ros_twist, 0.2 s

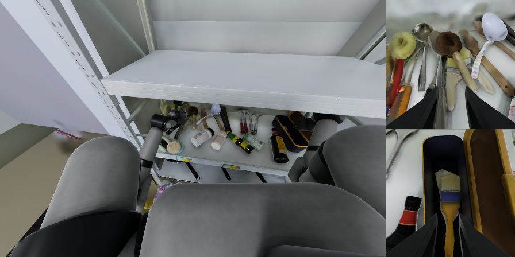R 519 -564 114, 61 -12 -79, -18 -98 1, 27. L 591 120 143, 81 -31 -50, -36 -93 -1, 34. Base. Camera 65 59 563, 70 -1 -72, -1 -100 0

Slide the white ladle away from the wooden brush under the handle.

right_twist: {linear: {x: 0.000, y: 0.000, z: 0.000}, angular: {x: 0.00, y: 0.00, z: 0.00}}
right_gripper: {position: 0.028}
left_twist: {linear: {x: 0.057, y: -0.047, z: 0.008}, angular: {x: 0.07, y: 0.04, z: -0.15}}
left_gripper: {position: 0.034}
cmd_vel: {linear: {x: 0.000, y: 0.000}, angular: {z: 0.00}}
